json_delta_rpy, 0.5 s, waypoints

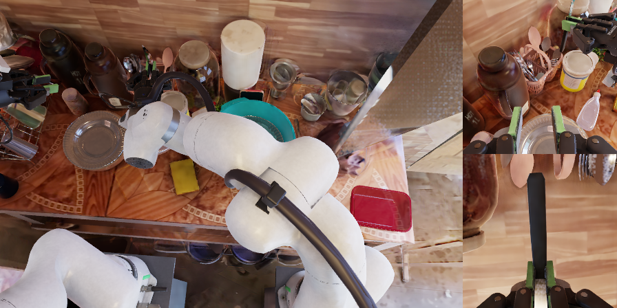R 599 249 277, 98 11 -19, -11 99 2, 14. L 464 483 360, 61 -56 -56, -67 -74 0, 35. Camera -15 -36 1150, 37 2 -93, 8 -100 1

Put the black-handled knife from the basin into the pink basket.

{"right": {"position": {"x": 9.3, "y": 3.1, "z": -3.8}, "rotation": {"roll": -1.0, "pitch": -1.2, "yaw": 0.1}, "grip": 0.00}, "left": {"position": {"x": 0.3, "y": -0.1, "z": 0.0}, "rotation": {"roll": 0.0, "pitch": 0.3, "yaw": 0.0}}}
